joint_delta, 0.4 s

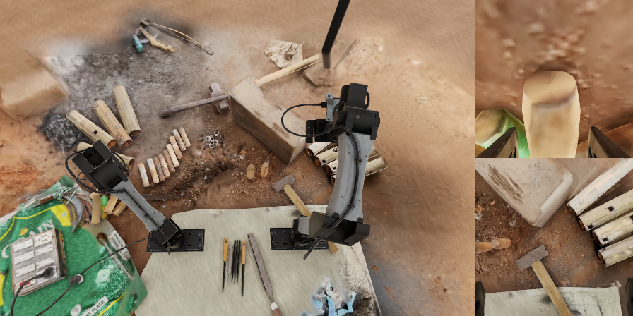R joints -13 76 98 -85 -5 -10, 268 -279 403, 45 -2 -89, -4 -100 0, 98. L joints 45 132 78 -43 -26 50, 205 538 29, -39 23 -89, -15 -97 -19, 49. Camera -158 -1 1064, 46 0 -89, -2 -100 0

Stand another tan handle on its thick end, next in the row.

L501502502499503497496
